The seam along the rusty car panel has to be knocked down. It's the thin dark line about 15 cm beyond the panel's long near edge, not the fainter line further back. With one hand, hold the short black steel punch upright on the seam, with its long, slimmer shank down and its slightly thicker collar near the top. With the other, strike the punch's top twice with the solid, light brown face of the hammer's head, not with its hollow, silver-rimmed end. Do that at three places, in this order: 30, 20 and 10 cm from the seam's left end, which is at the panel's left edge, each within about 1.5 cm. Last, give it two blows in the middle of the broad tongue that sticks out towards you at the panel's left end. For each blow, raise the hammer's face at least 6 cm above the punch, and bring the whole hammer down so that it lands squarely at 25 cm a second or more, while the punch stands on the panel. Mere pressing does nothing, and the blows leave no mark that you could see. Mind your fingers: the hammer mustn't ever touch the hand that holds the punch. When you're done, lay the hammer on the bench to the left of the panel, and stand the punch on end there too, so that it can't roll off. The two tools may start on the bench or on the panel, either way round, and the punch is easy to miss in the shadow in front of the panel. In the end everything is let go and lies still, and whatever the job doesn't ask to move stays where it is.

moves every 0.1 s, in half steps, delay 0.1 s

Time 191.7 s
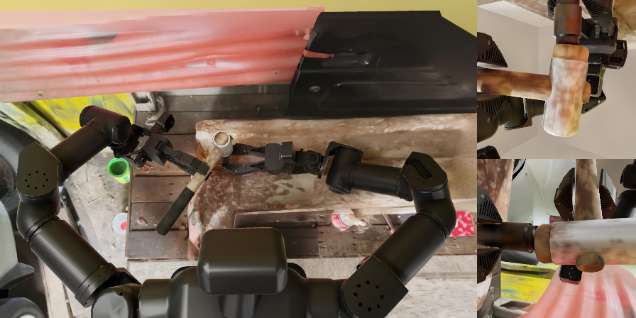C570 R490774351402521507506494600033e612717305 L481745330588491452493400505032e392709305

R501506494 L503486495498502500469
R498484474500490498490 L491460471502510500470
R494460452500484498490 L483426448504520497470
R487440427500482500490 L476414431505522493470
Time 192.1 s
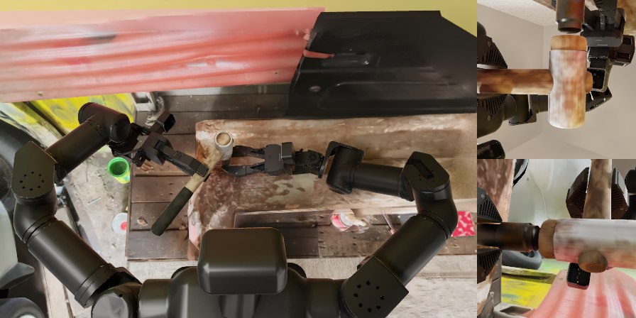C570 R490774345403523501500495600033e613715303 L479737325584491447493400506031e390706303

R479422414503484504490 L475430423505522495490
R477420404503482506490 L470440420504522497490e476460470
R477422404503482506490 L472438420503524495490e481458471
R479424404503484504490 L472440420504522497490
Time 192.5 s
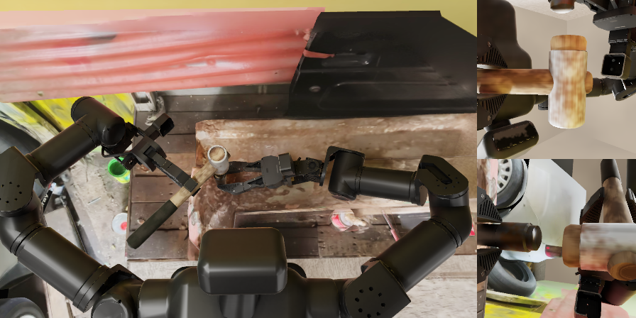C570 R486761326403523489488495599033e618710299 L474723310575489434490401505031e386699297

R479422402503484504490 L472444420504522497490
R486446444503490504490 L482464452504514497490
R493472483 L495488483
R499488504
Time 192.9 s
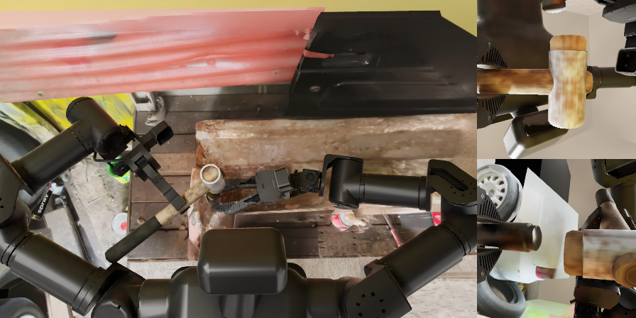C570 R483753314404522482480494598033e620707296 L470716300568490427489401504031e383696293

R498488502
R498488502
R498488502
R498488502
R498490502
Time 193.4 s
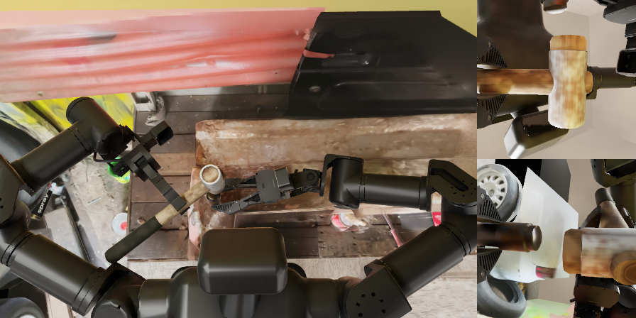C570 R483753314404522482481494598033e620706296 L470716300568490427489401504031e383696293

R498494502
hold
hold
hold
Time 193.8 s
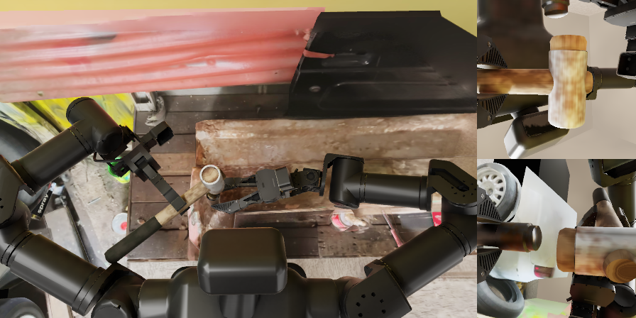C570 R483752314404521482481494598033e619708298 L470716300568490427489401504031e383696293

hold
R494532487e492510512
R483596448500502498490e471532533
R480642398e457554546
R489618388492496499490e462552537
R497556434492494501490e479530518
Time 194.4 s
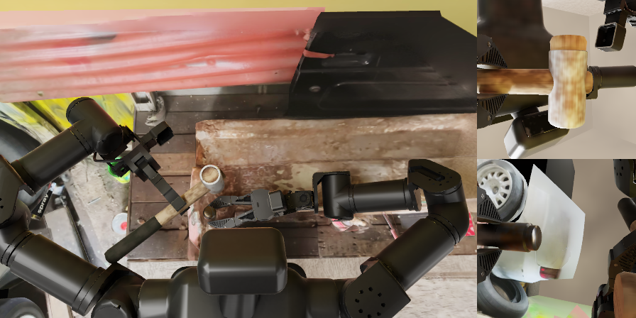C570 R480771300404521483481493598033e615712302 L470716300568490427489401504031e383696293

R501518482
R503516495
R503516495
R503516495
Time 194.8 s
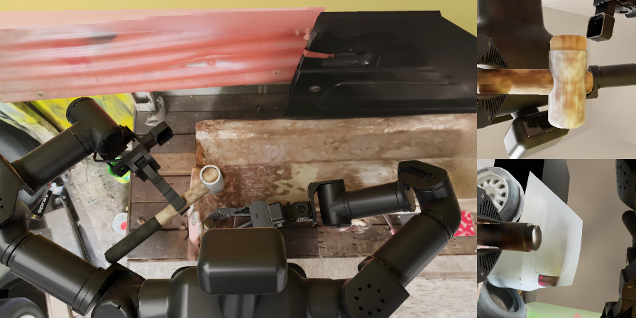C570 R479771298403519482481494598033e613715304 L470716300568490427489401504031e382697292

R503514495
R503514495
R503514495
R503514495
R503514495 L494510479500506500490e495508497
R503514495 L477530427502522498490e485528486
R503514495 L465540388503536493490e478544477
R503514495 L469530402501532492490e482538481
R503514495 L486508454499514494490e492518491
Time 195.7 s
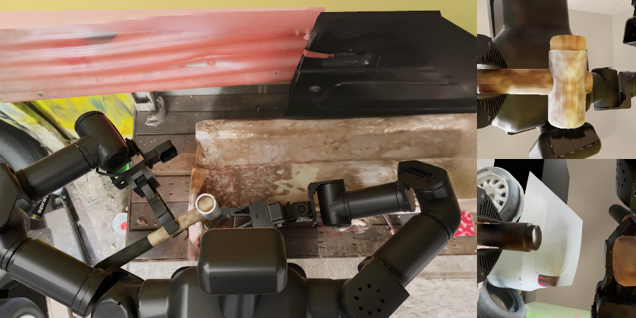C570 R479771298403519482481494598033e613715304 L464723283553491416488401504031e380701290

R503514495 L498498490
R503514495
R503514495
R503514495
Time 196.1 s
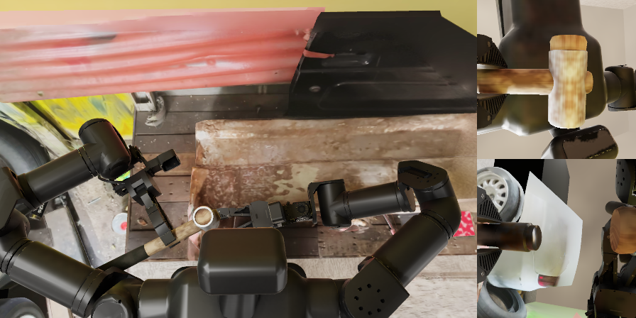C570 R479771298403519482481494598033e613715304 L464723282552490415487401504031e379704289

R503514495
R503514495
R503514495
R503514495
R503514495 L496558511497494505490e498520500
R503514495 L478672512493484515490e493556495
R503514495 L467708496488482522490e492566487
R503514495 L475616484486490513490e494538489
R503514495 L486574488500498512467e500516498
